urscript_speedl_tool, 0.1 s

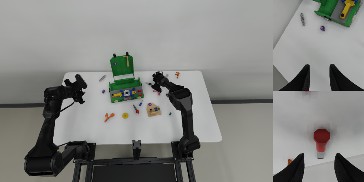R 212 936 637, 31 82 47, -83 -1 56, 39. L -303 689 397, 10 84 53, 59 38 -71, 23. Camera 991, 1 87 50, 100 -1 0

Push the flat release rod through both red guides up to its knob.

speedl(in_tool([0.002, 0.004, 0.058, 0.00, 0.00, 0.00]), a=5) # right
rq_move(159) # right
speedl(in_tool([0.000, 0.000, 0.000, 0.00, 0.00, 0.00]), a=5) # left
rq_move(196) # left
